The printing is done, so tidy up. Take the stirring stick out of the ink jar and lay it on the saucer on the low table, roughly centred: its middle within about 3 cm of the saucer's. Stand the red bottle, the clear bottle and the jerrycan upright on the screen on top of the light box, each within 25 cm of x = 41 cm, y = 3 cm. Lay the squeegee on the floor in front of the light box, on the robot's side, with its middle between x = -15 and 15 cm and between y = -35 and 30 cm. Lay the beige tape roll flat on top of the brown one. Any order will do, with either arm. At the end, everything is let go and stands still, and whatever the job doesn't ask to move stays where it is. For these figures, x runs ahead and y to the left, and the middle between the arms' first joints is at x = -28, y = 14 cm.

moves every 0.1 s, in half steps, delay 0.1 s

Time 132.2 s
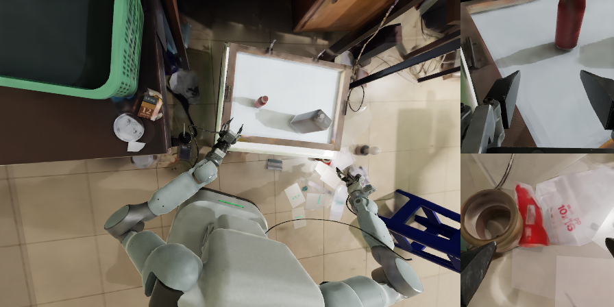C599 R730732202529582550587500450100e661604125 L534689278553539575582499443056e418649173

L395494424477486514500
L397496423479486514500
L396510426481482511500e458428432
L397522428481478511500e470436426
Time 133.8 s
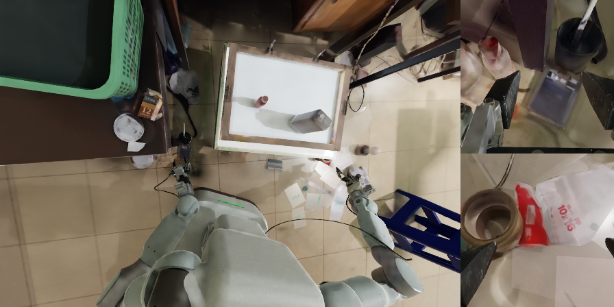C599 R730732202529582550587500450100e661604125 L454732230475570567594500535056e422632120

L423542480501474502500e532516483
L448532484498482501500
L474516492498490501500
L491504499
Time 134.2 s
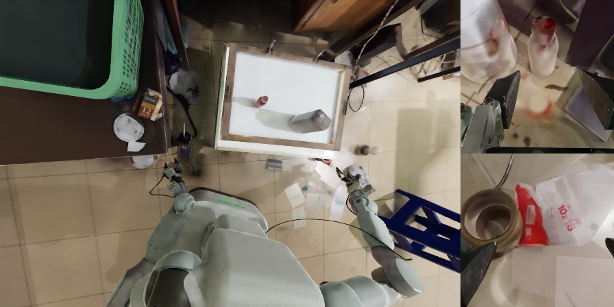C599 R730732202529582550587500450100e661604125 L440740226464570562586500550056e427635117

hold
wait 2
L491516511
L483530523
L473546539
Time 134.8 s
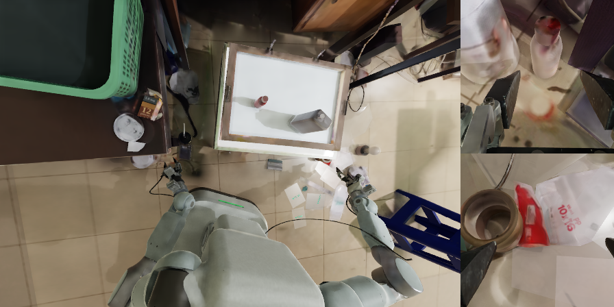C599 R730732202529582550587500450100e661604125 L439742228463570561586500551056e428637119

L464558548
L463558551
L465556546
L476542534
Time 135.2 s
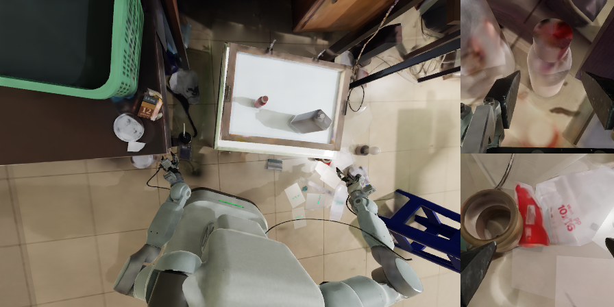C599 R730732202529582550587500450100e661604125 L433752237463570561586500551056e429644126

L481530524
L491516510500500500460
L495504504500500500460
L498500501500502500460
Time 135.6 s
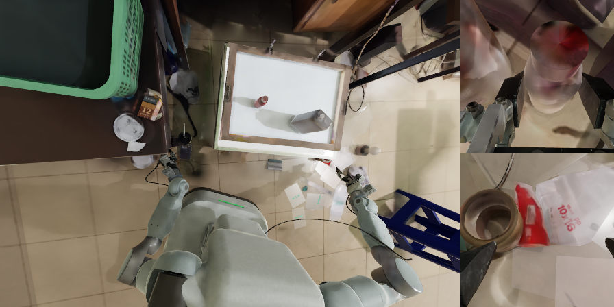C599 R730732202529582550587500450100e661604125 L430757241463570561586500551044e429648130

L500500500500502500460
L499502498500500500460
L499502498500500500460
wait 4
L507484485
L517466471
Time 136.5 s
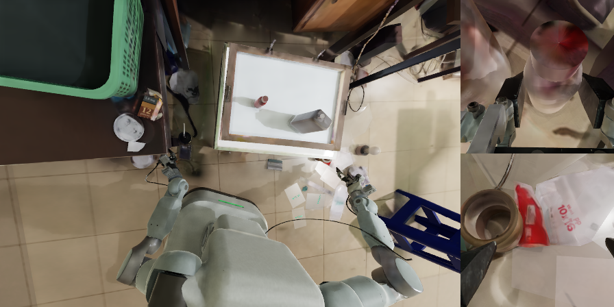C599 R730732202529582550587500450100e661604125 L430757241463570561586500551044e429647130

L536440456
L551420451502504499490
L575410472501514497490
L588406497501520497490
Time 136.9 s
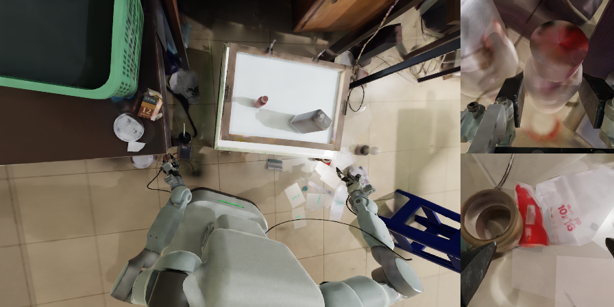C599 R730732202529582550587500450100e661604125 L437746232464570562587502549044e427640123

L595408531502528499490
L598414545501532497490
L597416553503532497490e481498519
L597416553502532499490e487506524
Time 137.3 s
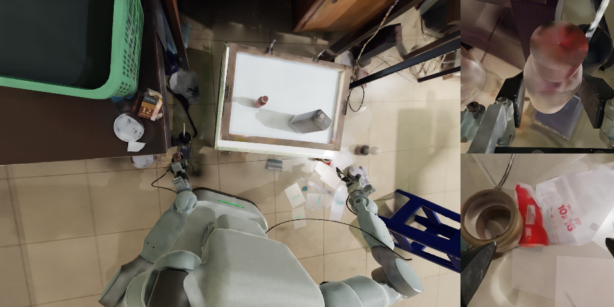C599 R730732202529582550587500450100e661604125 L458727238480571568596502527044e421635124

L597414553502532499490
L595408556504532499490
L592406551503534497490
L588402548503536497490
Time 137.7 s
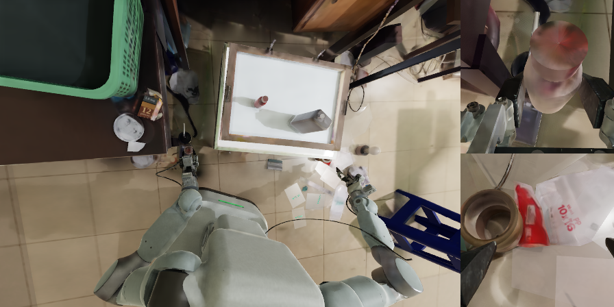C599 R730732202529582550587500450100e661604125 L476712247497572570600501503044e416636132

L584394547506538498490
L581390546506540498490
L581390544503542497490
L580390547504540499490e456486617
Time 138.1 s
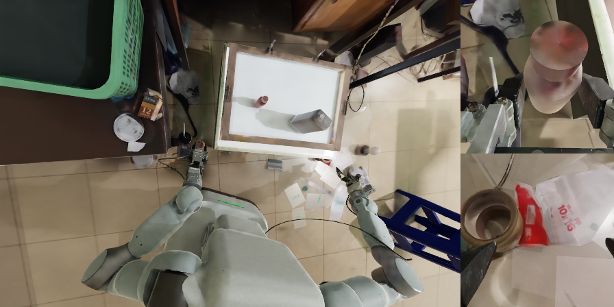C599 R730732202529582550587500450100e661604125 L493693254518572567597500474044e410636148

L589402550506538500490e471500637
L598414551506536500490
L609442547504530499490
L613460552506524500490e523502678
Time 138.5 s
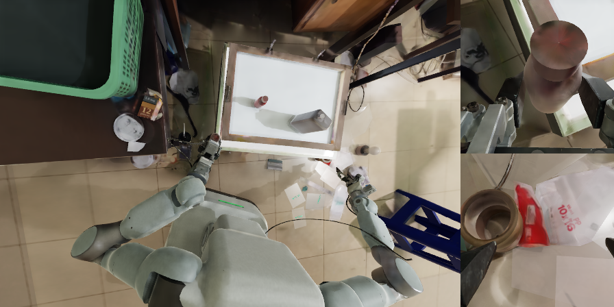C599 R730732202529582550587500450100e661604125 L510679261534571562588499453044e407637171

L616488549504520501490e548510663
L616500549503516501490
L619506546500514500490
L620506547502514499490e586512614
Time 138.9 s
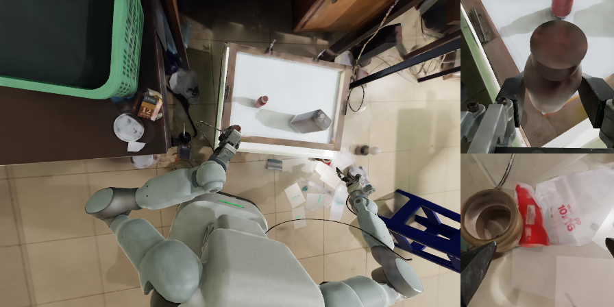C599 R730732202529582550587500450100e661604125 L535677270542570557581500441044e418640202

L617508546503512501490
L617510546503512501490
L614520543501512502490e587496580
L607530546501512502490e584490571
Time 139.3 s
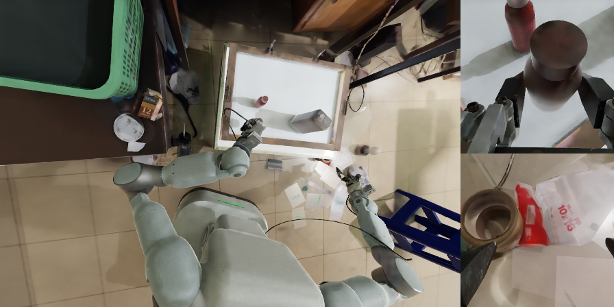C599 R730732202529582550587500450100e661604125 L560679278548570553575500433044e435644220

L564556531503508501490
L519580517
L499574503
L499550498e496478518
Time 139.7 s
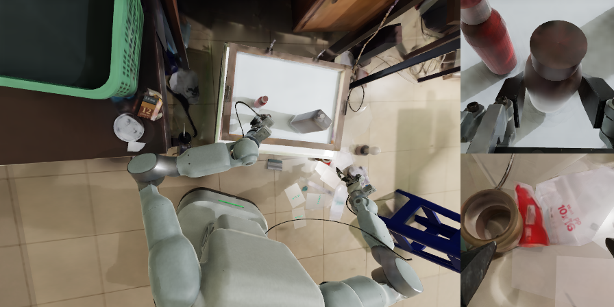C599 R730732202529582550587500450100e661604125 L571691283550570552571501430044e444643227

L503518501e497474522
L495506504
L494506502
L494506502
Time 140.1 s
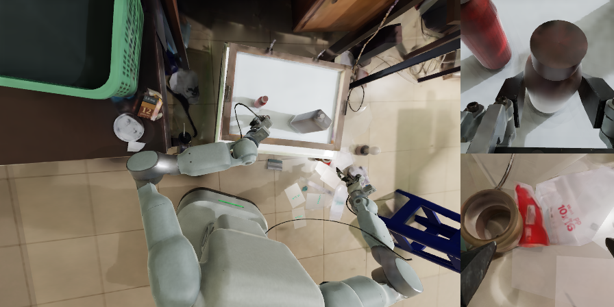C599 R730732202529582550587500450100e661604125 L572694283550569552571500430044e444641229

L494506502
L494504502
L494504502
L496504499
L496504499
L496504499
L496504499498500501527
L496504499498500501527
L498502501500500500524
L508494497501500497508
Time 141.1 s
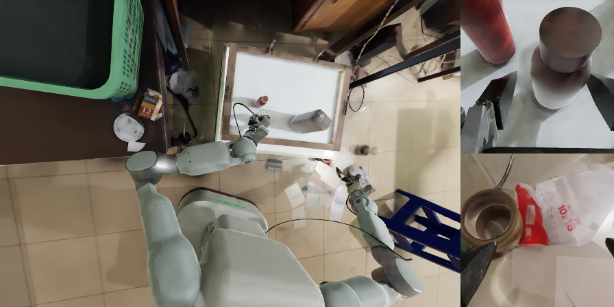C599 R730732202529582550587500450100e661604125 L570695283549570551572501430069e444641229

L508494497
L506494498
L504494499
L504496499
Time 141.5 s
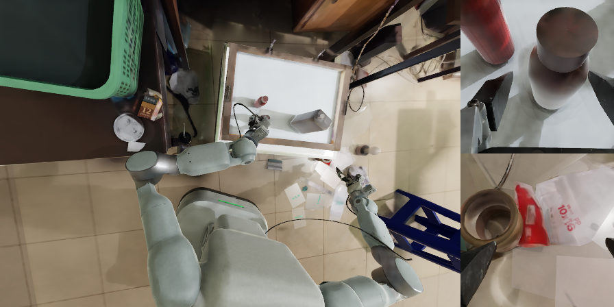C599 R730732202529582550587500450100e661604125 L571695283550570551572500430070e443641229

L492480490
L481464481
L459446466e456460507
L443436452500498500500e443448507
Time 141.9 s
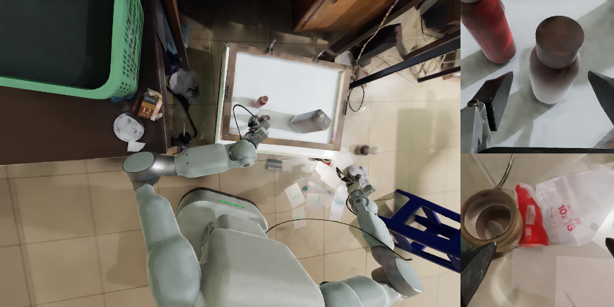C599 R730732202529582550587500450100e661604125 L568690280550570551572500431070e440639228

L422442451501492502464
L410456447500486500464
L393482454499482498475
L392500457497480499493e418456452
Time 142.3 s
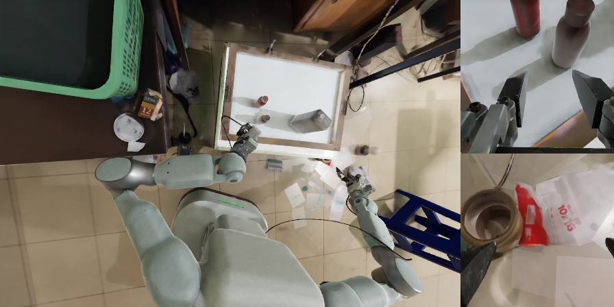C599 R730732202529582550587500450100e661604125 L550681272544570556578501437039e426630225

L383512462499476503500e425454450
L386514459498478501500
L387522461497478503500
L386530465498476505500
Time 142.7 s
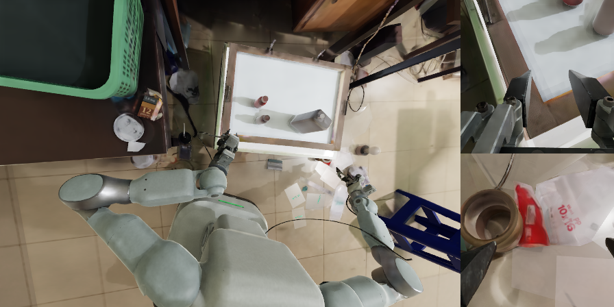C599 R730732202529582550587500450100e661604125 L526682265534570563588500452035e411620214

L392542468500476506500
L390554468499474511500
L397568470498474511500e482498466
L401576477498474513500e490512470
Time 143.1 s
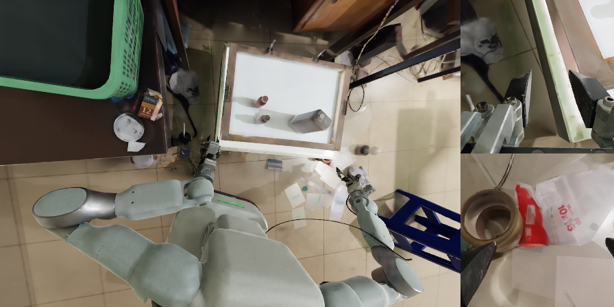C599 R730732202529582550587500450100e661604125 L504690260518571568595505469035e403613207

L402588485500472517500
L411594488500474517500
L418602488500474519500
L419604492501474521500
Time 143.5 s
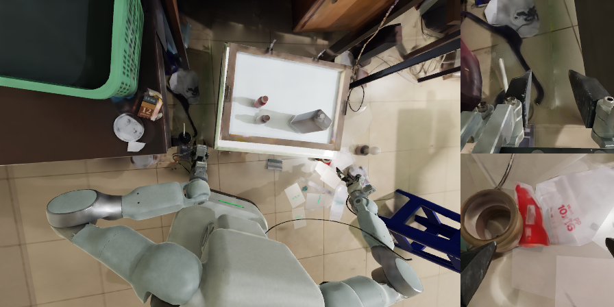C599 R730732202529582550587500450100e661604125 L485707257497571570598515488035e404620202

L427598491500476517500
L431586496500478517500e520558466
L449562499500486513500e515546463
L459544497501488508500
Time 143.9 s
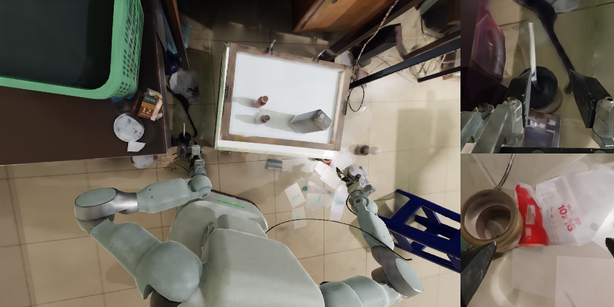C599 R730732202529582550587500450100e661604125 L473725256479570569597526504035e408631199

L477522500500494506500
L492508501
L496502501
hold
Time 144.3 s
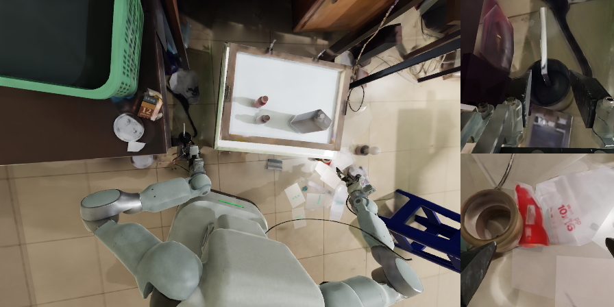C599 R730732202529582550587500450100e661604125 L469729256474569568595529507035e409634196

hold
hold
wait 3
L494512513
L488524527
